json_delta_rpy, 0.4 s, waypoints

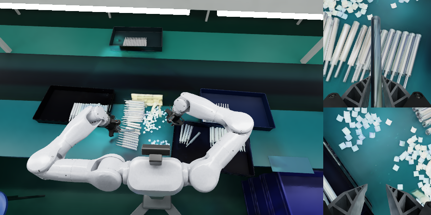R 360 -73 123, -9 28 -96, 66 73 15, 24. L 307 264 99, 4 -37 -93, -99 -13 1, 15. Camera -124 -16 1130, 52 0 -85, 3 -100 2

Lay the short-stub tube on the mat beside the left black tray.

{"right": {"position": {"x": 18.8, "y": -66.0, "z": -9.7}, "rotation": {"roll": -6.9, "pitch": 2.7, "yaw": 24.3}, "grip": 0.30}, "left": {"position": {"x": -5.4, "y": 112.2, "z": -13.7}, "rotation": {"roll": -4.1, "pitch": -0.8, "yaw": -3.6}, "grip": 0.00}}
